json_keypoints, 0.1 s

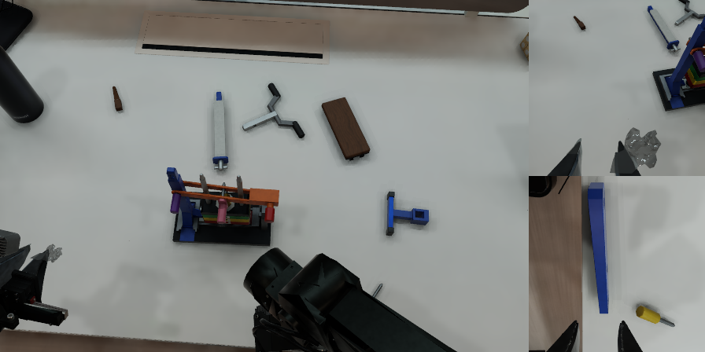R 230 -101 66, 3 -26 -97, 99 10 0, 26. L 286 286 209, 80 -14 -58, -18 -98 0, 22. Camera 149 0 765, 42 2 -91, 5 -100 0
{"right": {"points": [226.8, -70.6, 181.6, 207.5, -103.8, 65.6, 253.0, -99.0, 65.7]}, "left": {"points": [190.0, 303.3, 278.4, 282.6, 265.1, 209.1, 290.1, 306.7, 209.0]}}

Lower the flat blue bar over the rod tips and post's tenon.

{"right": {"points": [227.0, -70.8, 180.0, 207.1, -104.2, 64.2, 253.1, -99.6, 64.2]}, "left": {"points": [189.9, 303.3, 278.5, 282.5, 264.9, 209.2, 290.1, 307.1, 209.2]}}
